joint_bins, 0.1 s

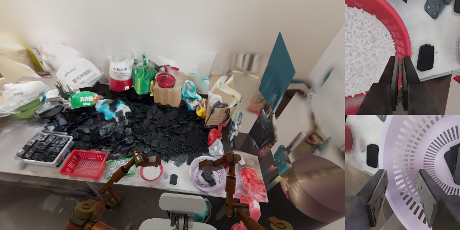R joints 155 -93 -71 -92 25 120 10, 483 -162 166, 10 50 -86, 18 -86 -48, 24. L joints 27 80 -64 -100 -40 99 -59, 495 189 141, 18 -39 -90, -1 -92 39, 2. Camera -92 30 1322, 70 5 -71, 8 -100 1

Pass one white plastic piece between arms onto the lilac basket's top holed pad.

126 124 135 129 135 125 128 57 130 130 121 129 120 121 133 0
